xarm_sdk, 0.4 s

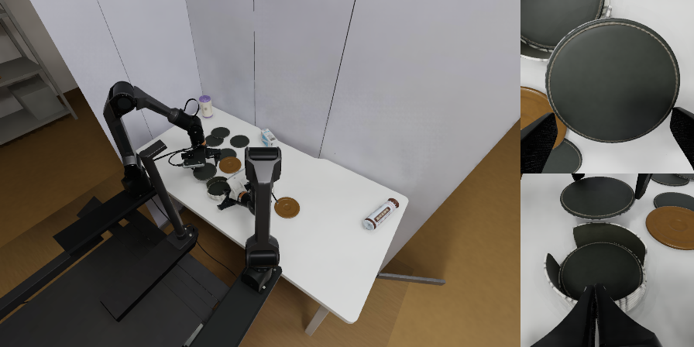R 184 11 48, 13 86 -49, 99 -15 0, 0. L 232 177 68, 5 4 -100, -71 71 -1, 97. Camera -265 -489 890, 54 39 -74, 59 -81 0
right.set_servo_cartesian([183.7, 10.8, 48.3, -179.9, -60.9, 81.6])
right.set_gripper_position(0)
left.set_servo_cartesian([231.6, 177.3, 68.5, -179.5, 3.6, -134.9])
left.set_gripper_position(826)

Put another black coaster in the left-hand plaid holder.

right.set_servo_cartesian([183.5, 10.9, 48.4, -179.8, -60.9, 81.6])
left.set_servo_cartesian([237.0, 134.9, 88.2, -180.0, 11.2, -138.9])
left.set_gripper_position(679)
